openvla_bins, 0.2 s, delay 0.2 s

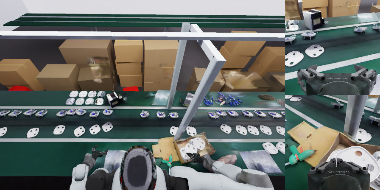R 414 545 1144, -50 2 87, 75 -49 44, 4. L -353 465 1115, 22 -22 95, 96 20 -18, 102. Camera 1314, 1 -66 -75

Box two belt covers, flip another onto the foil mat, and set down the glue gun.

129 131 130 128 128 128 0 128 128 128 128 128 128 255
